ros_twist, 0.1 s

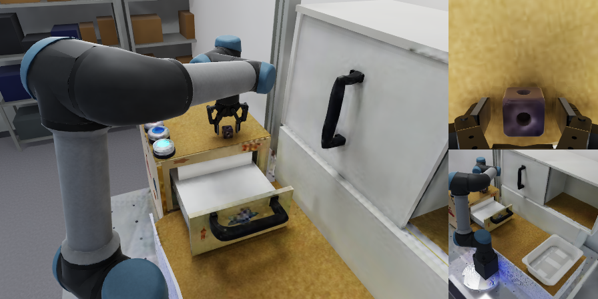R 373 451 251, 0 0 -100, 98 -19 0, 58. Camera 40 -358 768, 30 77 -57, 93 -37 0

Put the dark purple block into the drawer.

twist: {linear: {x: 0.000, y: 0.000, z: 0.000}, angular: {x: 0.00, y: 0.00, z: 0.00}}
gripper: {position: 0.058}
